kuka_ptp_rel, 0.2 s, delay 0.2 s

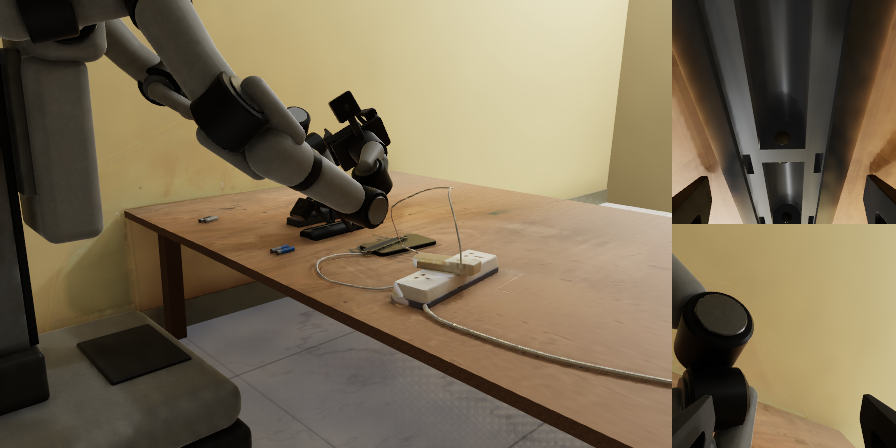R joints -13 49 -30 -80 57 -66 -66, 461 -173 253, 25 91 34, 76 -40 51, 64. L joints -38 -9 -43 -49 -100 -37 -53, 557 -56 16, 35 2 -94, -7 100 0, 64. Camera -258 -1025 341, 62 75 -25, 77 -64 0

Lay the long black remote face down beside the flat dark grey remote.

R: GRIP(64.2)
L: PTP_REL {A1 -0.18, A2 0.31, A3 0.10, A4 -0.52, A5 0.51, A6 -0.20, A7 -0.36}
L: GRIP(66.3)
